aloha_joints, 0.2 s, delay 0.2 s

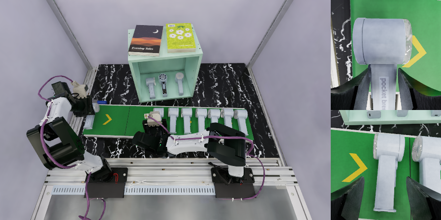R joints 76 111 66 -2 68 41, 245 66 109, 96 2 -28, 4 -100 5, 58. L joints 28 87 60 -39 17 21, 301 431 103, 49 -6 -87, 4 -99 9, 37. Camera -117 8 853, 51 1 -86, 1 -100 -1
[0.491, 1.527, 1.051, -0.674, 0.293, 0.373, 0.43, 1.323, 1.940, 1.146, -0.042, 1.185, 0.722, 0.67]

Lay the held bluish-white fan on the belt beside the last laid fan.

[0.427, 1.554, 1.207, -0.983, 0.429, 0.066, 0.00, 1.292, 1.805, 0.932, 0.523, 0.898, 0.080, 0.78]
